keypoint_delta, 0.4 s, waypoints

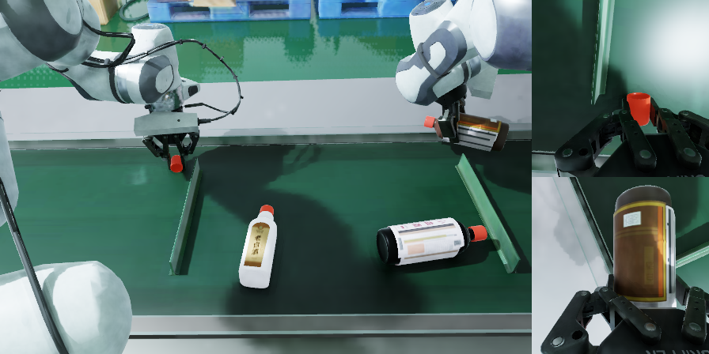R 441 628 882, 42 90 9, -42 28 -86, 75. L -248 686 852, 0 100 -5, -99 0 -11, 29. Camera 702, -2 66 76, 100 4 0

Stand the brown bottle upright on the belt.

R500500500483511464517488535 L501477499528500503472500497
